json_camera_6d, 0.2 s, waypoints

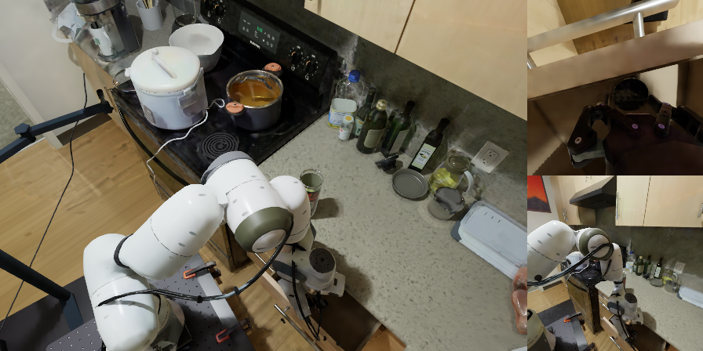R 162 424 1179, 1 57 82, -49 -71 50, 87. Camera 1528, 0 -57 -82
{"arm": {"position": [0.162, 0.424, 1.179], "rotation": [-0.873, 0.403, -0.273, -0.487, -0.713, 0.504], "gripper": 0.087}}

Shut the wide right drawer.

{"arm": {"position": [0.158, 0.389, 1.129], "rotation": [-0.879, 0.390, -0.276, -0.477, -0.734, 0.484], "gripper": 0.088}}
